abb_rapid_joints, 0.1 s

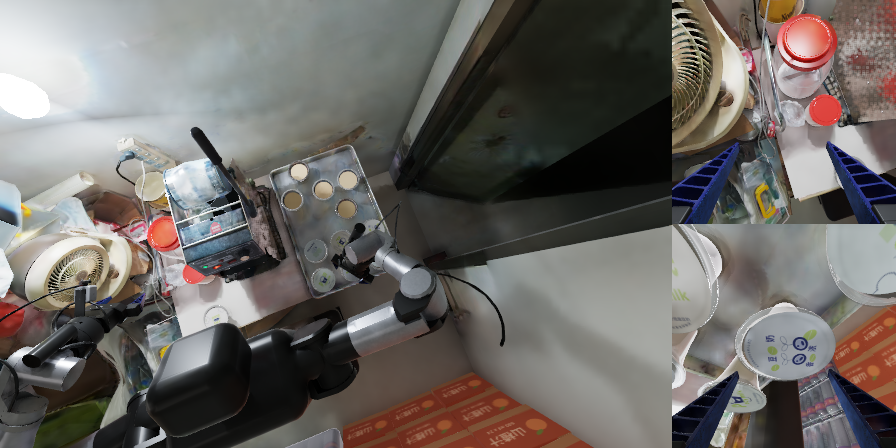R joints -21 -109 54 -119 -110 50 -27, 149 -366 93, -15 20 -97, -79 -61 -1, 103. L joints 36 92 60 -137 93 68 65, 337 320 308, 52 -14 -84, -28 -96 -1, 103. Camera 142 -306 1217, 19 -8 -98, -36 -93 0
T_ROB_R: MoveAbsJ [-21.5,-108.7,53.7,-119.5,-110.0,49.5,-27.4], vmax, fine, tool0;
T_ROB_R: g_MoveTo 103.0;
T_ROB_L: MoveAbsJ [36.1,92.3,59.6,-136.7,92.6,68.3,64.9], vmax, fine, tool0;
T_ROB_L: g_MoveTo 103.4;

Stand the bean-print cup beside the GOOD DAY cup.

T_ROB_R: MoveAbsJ [-21.3,-105.8,53.9,-116.1,-109.0,50.5,-28.3], vmax, fine, tool0;
T_ROB_R: g_MoveTo 103.4;
